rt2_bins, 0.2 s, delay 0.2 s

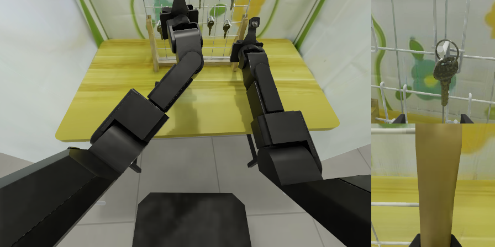R 786 -185 104, 97 1 -26, 1 -100 0, 18. L 742 62 243, 98 21 1, 21 -98 0, 37. Base. Camera 217 23 465, 50 1 -87, 1 -100 -1

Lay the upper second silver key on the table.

0 128 128 128 128 128 128 222 137 130 132 130 126 129 159 128 128 128
